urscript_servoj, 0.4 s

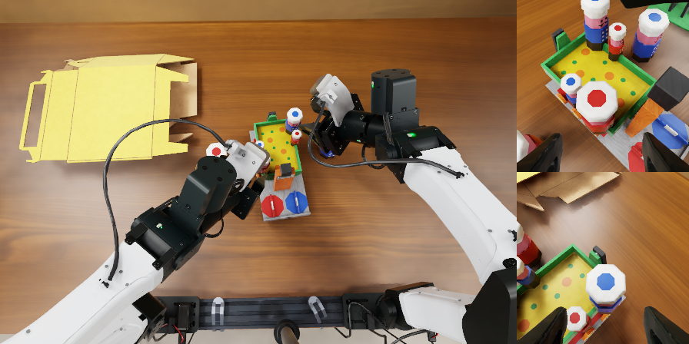R joints 10 87 57 -16 -32 -29, 372 -84 172, 47 63 -62, 79 -61 -2, 52. L joints -38 64 37 -11 -1 0, 264 36 167, 62 -49 -62, -63 -78 -1, 52. Camera 61 29 791, 31 -1 -95, -2 -100 0
servoj([0.1814, 1.5137, 0.9877, -0.2783, -0.5533, -0.5061]) # right
rq_move(118) # right
servoj([-0.6552, 1.1225, 0.6492, -0.1919, -0.0123, 0.0006]) # left
rq_move(117) # left

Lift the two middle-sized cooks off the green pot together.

servoj([0.1814, 1.5137, 0.9885, -0.2787, -0.5533, -0.5061]) # right
rq_move(120) # right
servoj([-0.6545, 1.1305, 0.6671, -0.1815, -0.0349, -0.0117]) # left
rq_move(119) # left
